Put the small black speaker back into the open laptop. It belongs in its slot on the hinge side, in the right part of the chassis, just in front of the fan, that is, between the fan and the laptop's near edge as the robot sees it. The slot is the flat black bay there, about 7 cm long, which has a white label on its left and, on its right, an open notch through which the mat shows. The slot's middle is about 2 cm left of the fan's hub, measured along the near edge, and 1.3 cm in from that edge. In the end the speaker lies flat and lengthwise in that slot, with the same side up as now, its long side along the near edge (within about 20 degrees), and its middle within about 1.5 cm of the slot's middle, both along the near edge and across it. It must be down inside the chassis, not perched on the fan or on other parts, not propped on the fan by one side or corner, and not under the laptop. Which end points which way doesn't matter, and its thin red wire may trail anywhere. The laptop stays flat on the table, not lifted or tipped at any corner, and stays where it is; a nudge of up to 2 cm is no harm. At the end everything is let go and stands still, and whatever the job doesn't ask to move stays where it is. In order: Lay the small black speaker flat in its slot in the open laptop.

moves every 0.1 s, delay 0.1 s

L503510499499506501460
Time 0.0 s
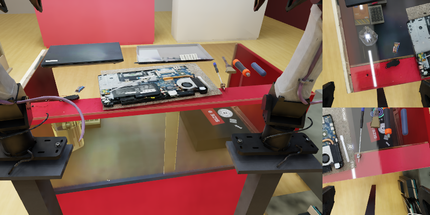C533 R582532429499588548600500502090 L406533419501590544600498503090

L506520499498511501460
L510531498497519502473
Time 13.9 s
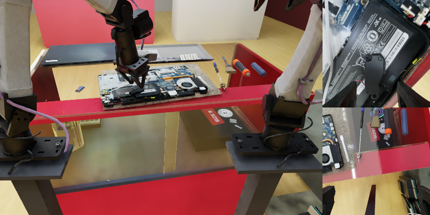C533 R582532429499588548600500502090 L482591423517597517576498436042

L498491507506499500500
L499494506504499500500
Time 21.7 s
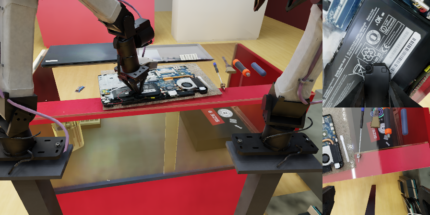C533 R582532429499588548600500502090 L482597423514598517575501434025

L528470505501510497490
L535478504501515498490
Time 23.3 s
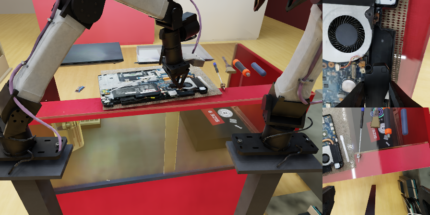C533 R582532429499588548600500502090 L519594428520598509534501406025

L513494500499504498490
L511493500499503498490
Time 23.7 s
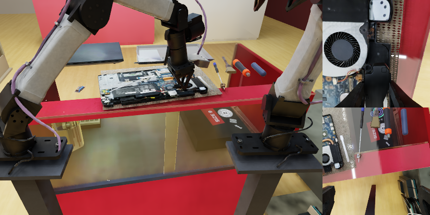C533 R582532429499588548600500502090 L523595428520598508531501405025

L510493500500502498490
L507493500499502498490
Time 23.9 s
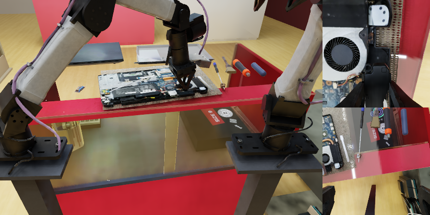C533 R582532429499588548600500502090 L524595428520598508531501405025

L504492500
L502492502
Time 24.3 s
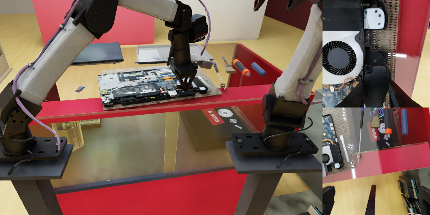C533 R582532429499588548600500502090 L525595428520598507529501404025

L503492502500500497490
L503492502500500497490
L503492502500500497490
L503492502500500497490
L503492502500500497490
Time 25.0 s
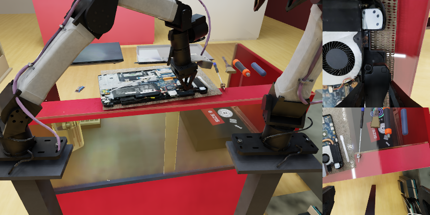C533 R582532429499588548600500502090 L525595427520598506529500404025

L502492503
L502492503
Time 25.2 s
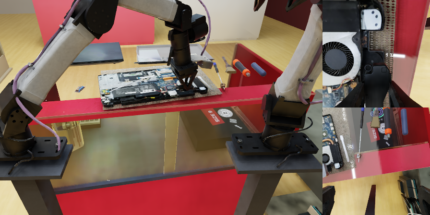C533 R582532429499588548600500502090 L525595427521598505529499404025

L502492503
L502492503
L502492503
L502493503
L502493502
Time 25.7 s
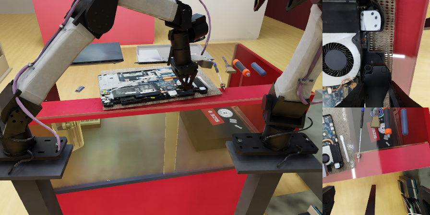C533 R582532429499588548600500502090 L526595427521598505529499404025

L501494502
L501495502
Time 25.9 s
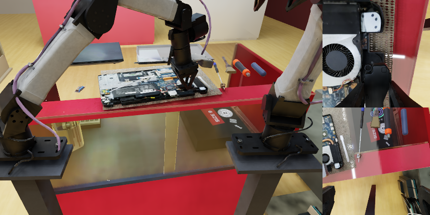C533 R582532429499588548600500502090 L526594427522597506529499404025

L501495501
L501495502
L500495502
L500495501
L502501502
L504505502
L505508503
L504509503
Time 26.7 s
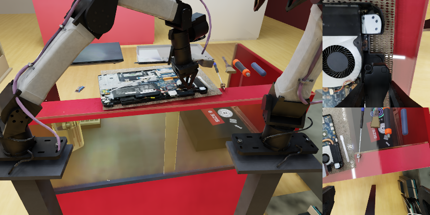C533 R582532429499588548600500502090 L526594428523597506529500404025

L503512502
L502516502
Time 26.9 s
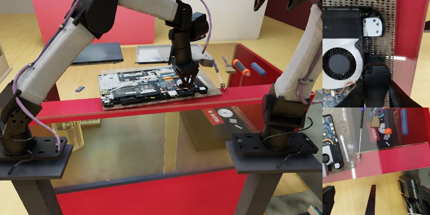C533 R582532429499588548600500502090 L527594428523597507529500404025

L501518501
L500518501
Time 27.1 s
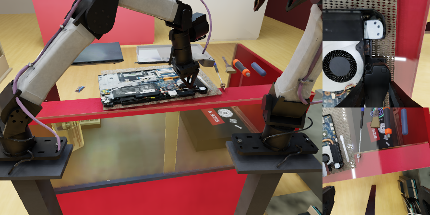C533 R582532429499588548600500502090 L527595428524597507529500404025

L499519499
L498519499
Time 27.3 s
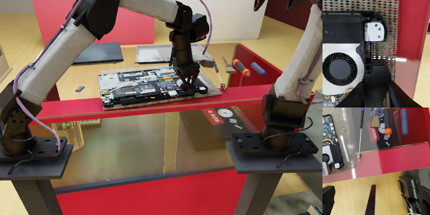C533 R582532429499588548600500502090 L528595429524597508529500404025

L497519498
L495518498498499503490
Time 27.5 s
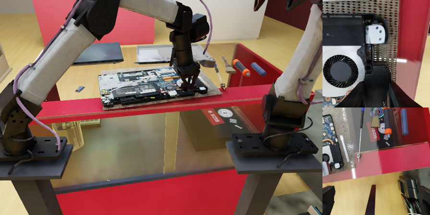C533 R582532429499588548600500502090 L529595429525596508529501404025

L494518497498499503490
L494518497498499503490
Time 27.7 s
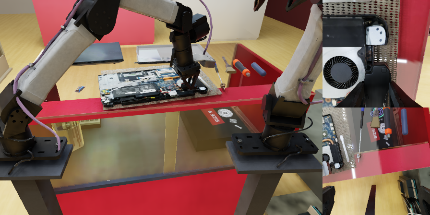C533 R582532429499588548600500502090 L529595429525596508529501404025

L494518497498499503490
L495516497498499503490
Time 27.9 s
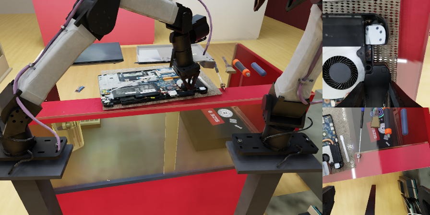C533 R582532429499588548600500502090 L528596429525596508529501404025

L495515497498499503490
L495515497498499503490
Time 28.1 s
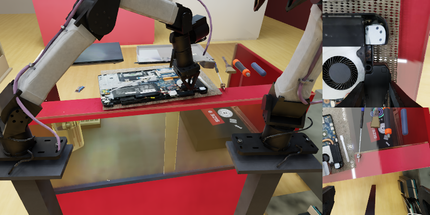C533 R582532429499588548600500502090 L528596429525596508529501404025

L495515497498499503490
L495515497498498503490
L494515497498498503490
L494514498498499503490
L495513498499499503490
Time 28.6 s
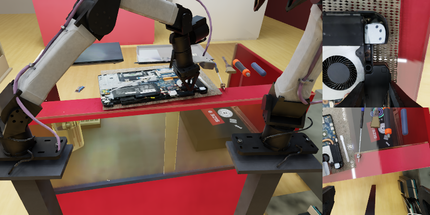C533 R582532429499588548600500502090 L528597429524597508529500404025

L496512499
L496511499
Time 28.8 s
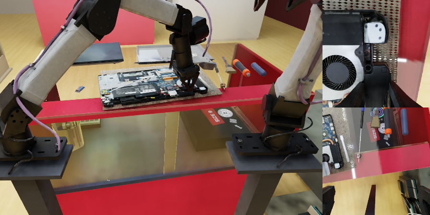C533 R582532429499588548600500502090 L528597429524597508529500404025

L496511499
L496511499
L496510499
L496510499
L496510499
L496510499
L496510499
L496510499
L496507499
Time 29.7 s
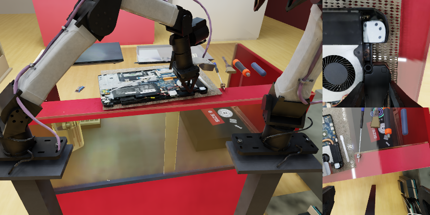C533 R582532429499588548600500502090 L528598429524597507529500404025

L497505500
L498504500
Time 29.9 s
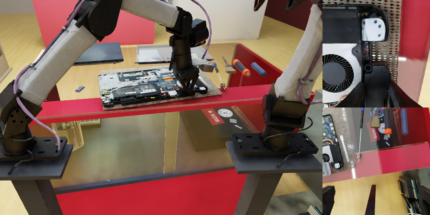C533 R582532429499588548600500502090 L528599429523597507529500404025

L498503501
L498503500
L498505499
L498507498
L498508498
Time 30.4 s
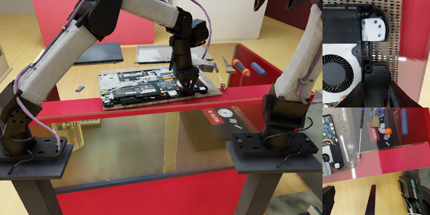C533 R582532429499588548600500502090 L528599428523597507529500404025

L499508498
L499505499
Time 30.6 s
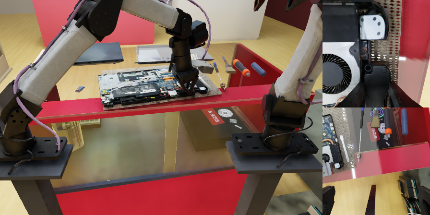C533 R582532429499588548600500502090 L527600428523597507529500404025

L499505499
L498505498
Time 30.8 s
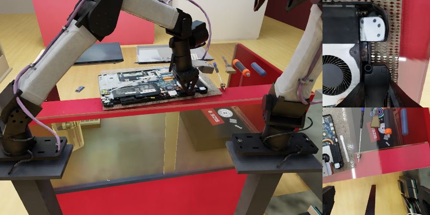C533 R582532429499588548600500502090 L528600428523597507529500404025

L498505498
L498505498
L498505498
L498505498
L498505498
L497505498500499501514
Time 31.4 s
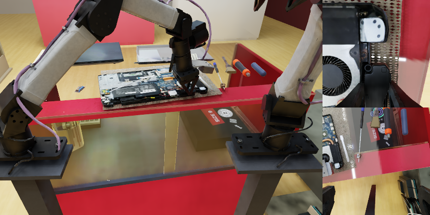C533 R582532429499588548600500502090 L528600428524597507529500404025

L497505498500499501508
L498505498
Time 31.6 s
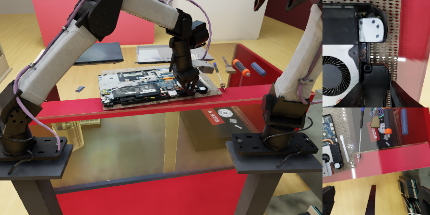C533 R582532429499588548600500502090 L528600427524597507528500404034

L497505501
L497505501
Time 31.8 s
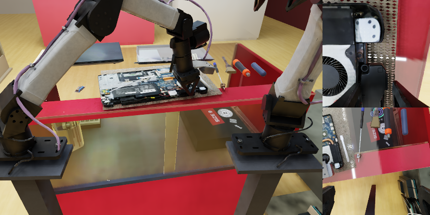C533 R582532429499588548600500502090 L528600428523597507529500404032

L497505501
L497505501
L498497502
L498489503
L497476502
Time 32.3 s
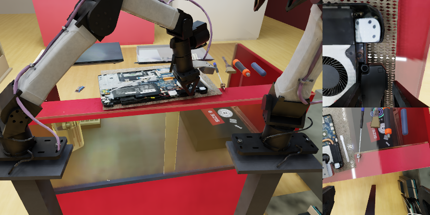C533 R582532429499588548600500502090 L528600427523597507529500404032

L496464502
L489452498500499500540
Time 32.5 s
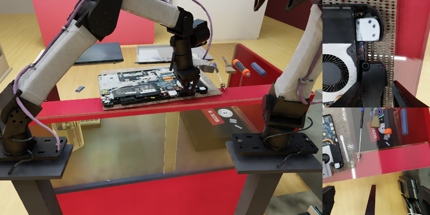C533 R582532429499588548600500502090 L528598428523597507529500404032

L480444494500499500540
L474438493500499500538
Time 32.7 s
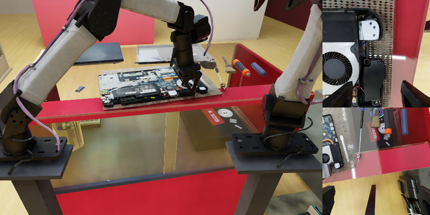C533 R582532429499588548600500502090 L526594426520598505529499404071

L472430495502499498519
L477445497502499498510
